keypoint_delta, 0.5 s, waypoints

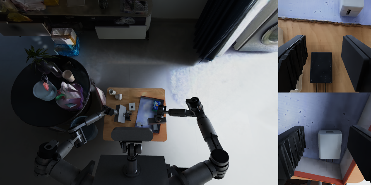R 159 1464 259, -2 100 2, 100 2 7, 52. L -69 1476 313, 58 81 -5, -8 0 -100, 42. Camera 1529, 1 94 35, 100 -1 0

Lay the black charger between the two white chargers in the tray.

R500500500504500500495500500 L504505506500500504500500495
